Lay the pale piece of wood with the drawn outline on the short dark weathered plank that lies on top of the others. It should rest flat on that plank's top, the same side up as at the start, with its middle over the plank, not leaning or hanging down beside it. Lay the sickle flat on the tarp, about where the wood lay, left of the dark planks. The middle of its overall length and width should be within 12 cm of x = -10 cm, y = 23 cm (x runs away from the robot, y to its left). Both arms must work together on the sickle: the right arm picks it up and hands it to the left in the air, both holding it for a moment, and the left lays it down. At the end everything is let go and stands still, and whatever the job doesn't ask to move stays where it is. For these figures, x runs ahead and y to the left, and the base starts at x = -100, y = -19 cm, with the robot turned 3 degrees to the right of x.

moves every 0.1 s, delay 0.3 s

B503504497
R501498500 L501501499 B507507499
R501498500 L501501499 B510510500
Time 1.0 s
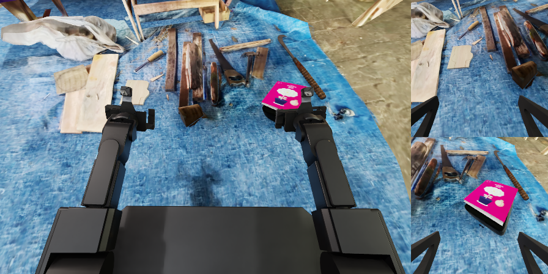C560 R574632351511551585599484497099e578610233 L437632352493551586599516499099e428611234

R501498500 L501501498 B514513500
L501502498 B515515500
L501502499 B516515500
B516516500
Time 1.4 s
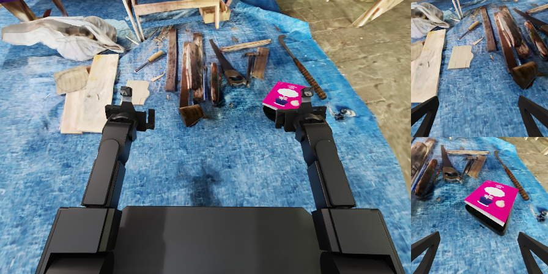C560 R574632351511551585599484497099e578610232 L437632352493551586599516499099e428611234

B516516500
B516516500
B516515500
B515515500
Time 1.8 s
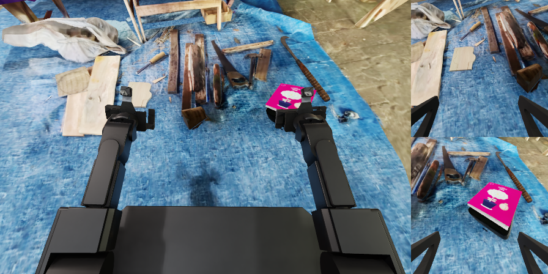C560 R574632351511551585599484497099e578610232 L437632352493551586599516499099e428611234

B515515500
B515515500
B515515500
B516515500
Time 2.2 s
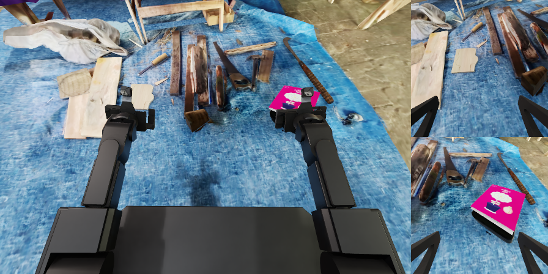C560 R574632351511551585599484497099e578610232 L437632352493551586599516499099e428611234

B516515500
B516515500
B516515500
B516516500
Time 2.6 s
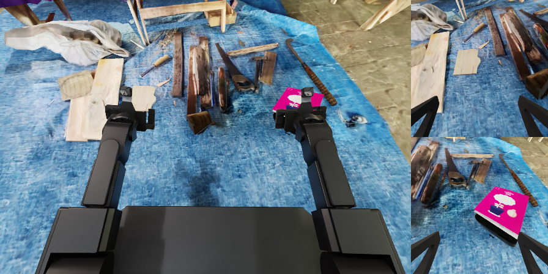C560 R574632351511551585599484497099e578610232 L437632352493551586599516499099e428611234

B515516500
B515516500
B515515500
B516515500
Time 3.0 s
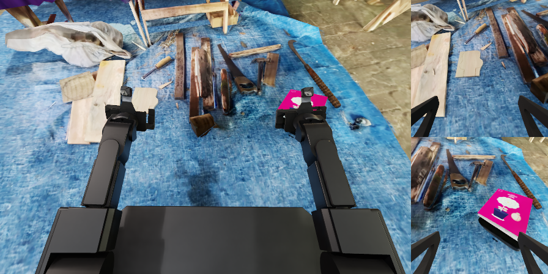C560 R574632351511551585599484497099e578610232 L437632352493551586599516499099e428611233

B516515500
B516515500
B516515500
B516515500
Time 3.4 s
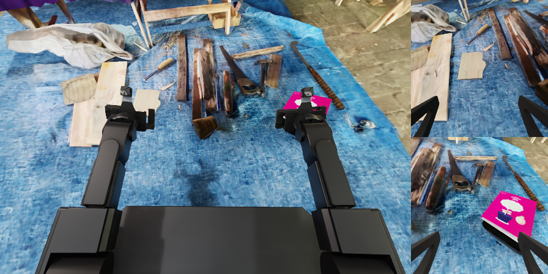C560 R574632351511551585599484497099e578610232 L437632352493551586599516499099e428611234

B515515500
B515515500
B515516500
B515516500
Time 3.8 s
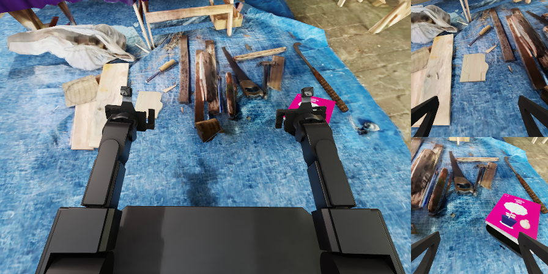C560 R574632351511551585599484497099e578610232 L437632352493551586599516499099e428611233

B516516500
B516515500
B516515500
B516515500
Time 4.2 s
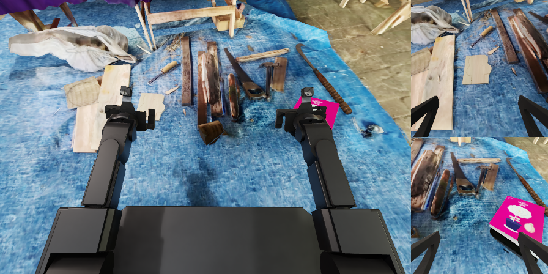C560 R574632351511551585599484497099e578610232 L437632352493551586599516499099e428611234

B516515500
B516515500
B516515500
B515515500
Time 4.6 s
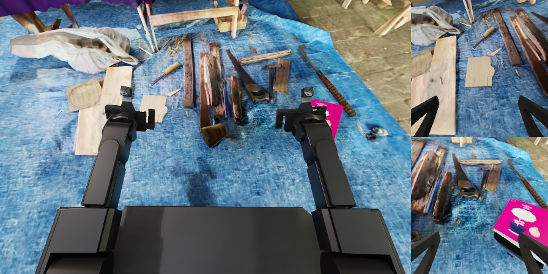C560 R574632351511551585599484497099e578610232 L437632352493551586599516499099e428611234

B515515500
B515516500
B515516500
B516516500
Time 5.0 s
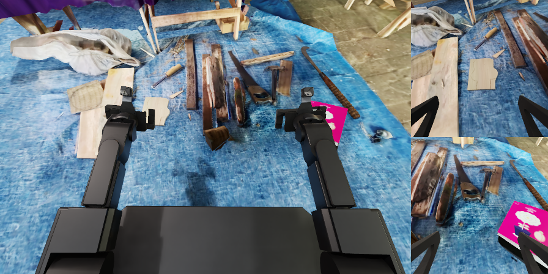C560 R574632351511551585599484497099e578610232 L437632352493551586599516499099e428611234

B516515500
B516515500
B516515500
B516515500
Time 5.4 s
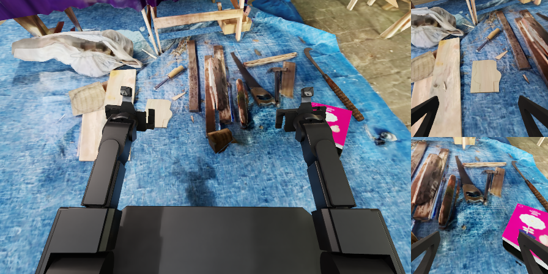C560 R574632351511551585599484497099e578610232 L437632352493551586599516499099e428611233

B515515500
B515515500
B515515500
B516515500
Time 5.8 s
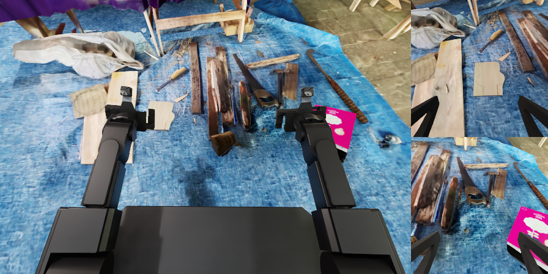C560 R574632351511551585599484497099e578610232 L437632352493551586599516499099e428611233

B516515500
B516516500
B516516500
B516516500
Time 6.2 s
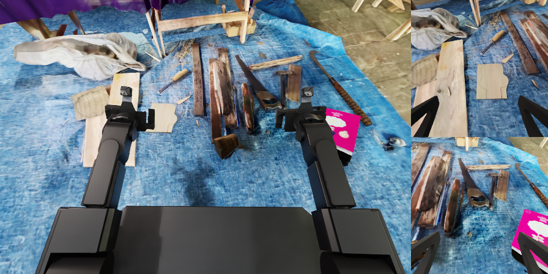C560 R574632351511551585599484497099e578610232 L437632352493551586599516499099e428611233

B516515500
B515515500
B515515499
B515515500
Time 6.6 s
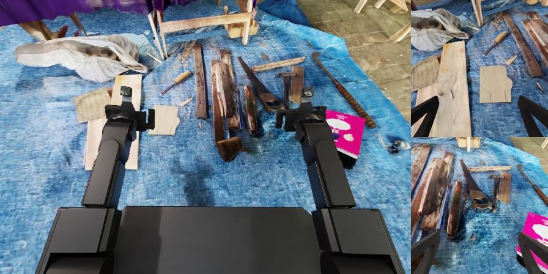C560 R574632351511551585599484497099e578610232 L437632352493551586599516499099e428611233

B515515500
B516515500
B516515500
B516515500
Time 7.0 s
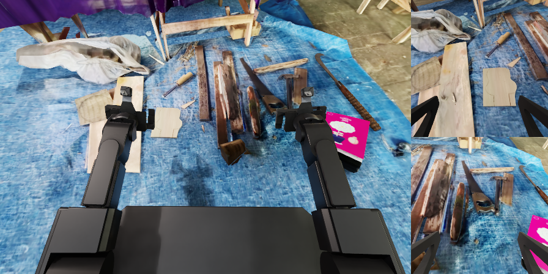C560 R574632351511551585599484497099e578610232 L437632352493551586599516499099e428611234

B516516500
B516516500
B515516500
B515515500
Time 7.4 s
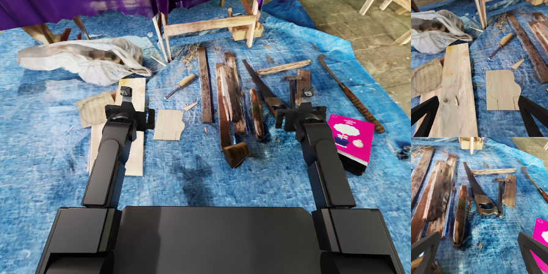C560 R574632351511551585599484497099e578610232 L437632352493551586599516499099e428611233

B515515500
B516515500
B516515500
B516515500
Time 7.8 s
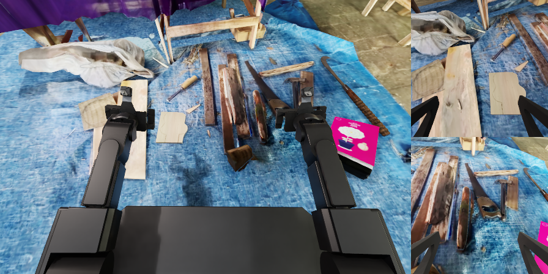C560 R574632351511551585599484497099e578610232 L437632352493551586599516499099e428611234

B516515500
B516515500
B515515500
B515516500
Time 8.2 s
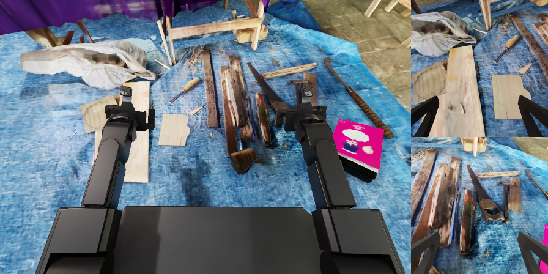C560 R574632351511551585599484497099e578610232 L437632352493551586599516499099e428611233

B515516500
B516516500
B516515500
B516515500
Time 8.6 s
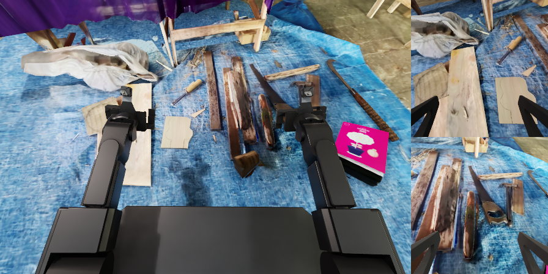C560 R574632351511551585599484497099e578610232 L437632352493551586599516499099e428611234

B516515500
B516515500
B515515500
B515515500
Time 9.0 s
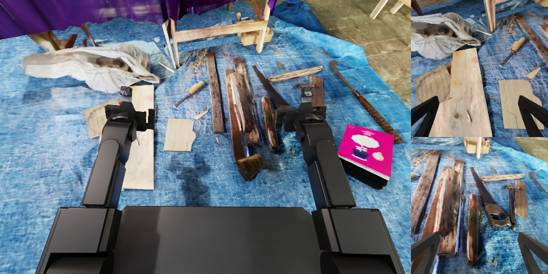C560 R574632351511551585599484497099e578610232 L437632352493551586599516499099e428611233

B515515500
B515515500
B516515500
B516516500
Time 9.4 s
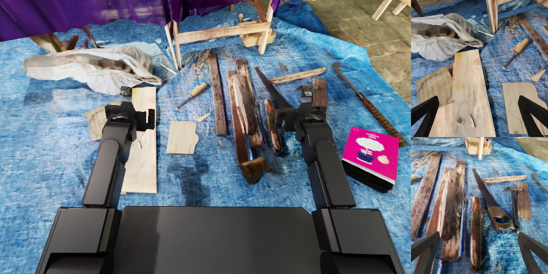C560 R574632351511551585599484497099e578610232 L437632352493551586599516499099e428611234

B516516500
B516516500
B516515500
B516515500
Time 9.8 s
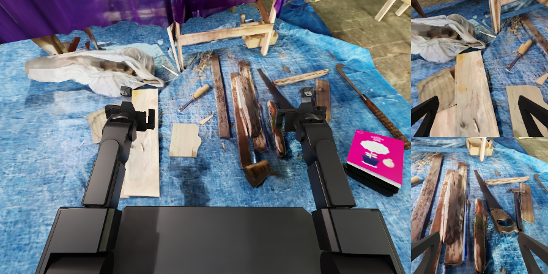C560 R574632351511551585599484497099e578610232 L437632352493551586599516499099e428611234

B516515500
B515515500
B515515500
B515515500
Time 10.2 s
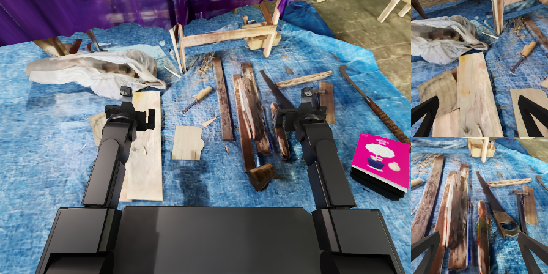C560 R574632351511551585599484497099e578610232 L437632352493551586599516499099e428611233

B515515500
B516515500
B516516500
B516516500
